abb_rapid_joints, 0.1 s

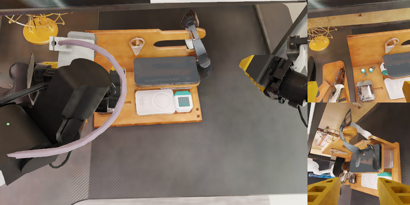R joints -22 77 46 -17 -59 20, 340 -257 190, 64 67 -37, 10 -55 -83, 39. L joints -49 72 57 -24 -36 -27, 304 76 237, 86 -8 -51, -9 -100 1, 94. Camera -2 -6 738, 43 -8 -90, -3 -100 7
T_ROB_R: MoveAbsJ [-22.2,76.9,45.9,-16.6,-59.5,19.6], vmax, fine, tool0;
T_ROB_R: g_MoveTo 39.4;
T_ROB_L: MoveAbsJ [-49.1,71.7,56.7,-24.5,-36.2,-26.7], vmax, fine, tool0;
T_ROB_L: g_MoveTo 94.0;

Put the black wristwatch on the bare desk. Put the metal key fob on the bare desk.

T_ROB_R: MoveAbsJ [-21.6,79.3,38.7,-1.1,-66.1,34.8], vmax, fine, tool0;
T_ROB_R: g_MoveTo 33.5;
T_ROB_L: MoveAbsJ [-52.6,76.6,55.0,-17.3,-43.5,-28.4], vmax, fine, tool0;
